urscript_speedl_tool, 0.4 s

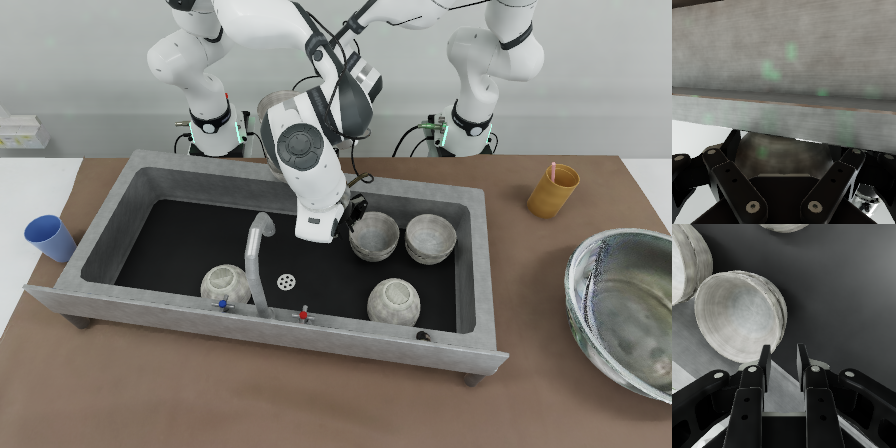R 29 752 522, 22 95 22, -84 30 -45, 26. L -90 759 697, -47 10 -88, 88 1 -47, 85. Camera 895, 1 81 58, 100 -2 0

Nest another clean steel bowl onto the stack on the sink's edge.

speedl(in_tool([0.003, 0.002, 0.029, 0.00, 0.00, 0.00]), a=5) # right
rq_move(178) # right
speedl(in_tool([0.000, 0.000, 0.000, 0.00, 0.00, 0.00]), a=5) # left
rq_move(17) # left
